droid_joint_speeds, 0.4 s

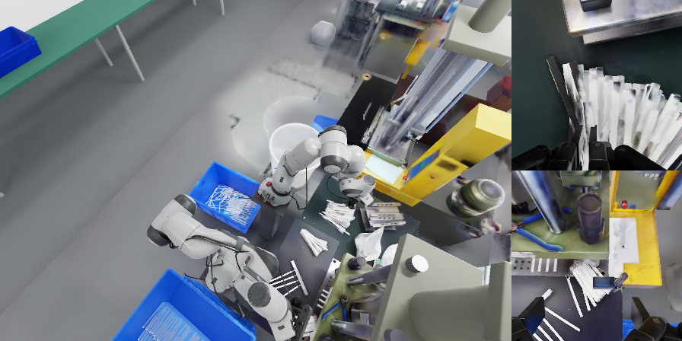R joints -3 -64 -7 -162 -3 126 -9, 348 -333 461, 48 0 -88, 2 -100 1, 88. L joints 9 19 12 -146 -13 164 10, 411 455 71, 0 0 -100, 37 -93 0, 10. Camera 191 -369 1555, -26 43 -87, 86 51 0

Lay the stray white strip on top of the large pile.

[0.00, 0.00, 0.00, 0.00, 0.00, 0.00, 0.00, 0.00, -0.02, 0.07, -0.04, 0.04, -0.01, 0.04, -0.01, 1.00]
